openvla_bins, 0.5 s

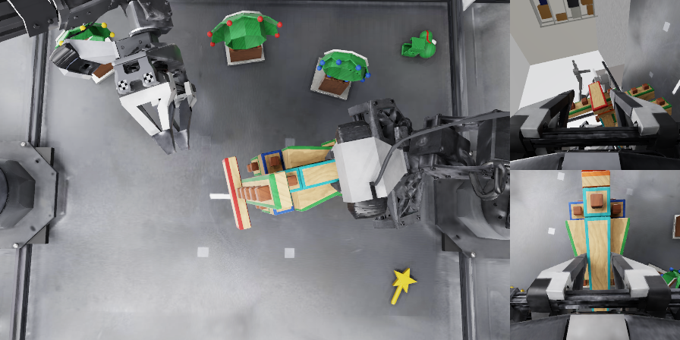R 112 1 501, -50 12 86, -21 -98 2, 31. L -105 -35 468, 25 96 11, 10 -14 99, 52. Camera 712, 1 -9 -100

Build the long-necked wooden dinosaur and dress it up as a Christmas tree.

149 106 136 130 128 55 0 128 128 128 128 128 128 233
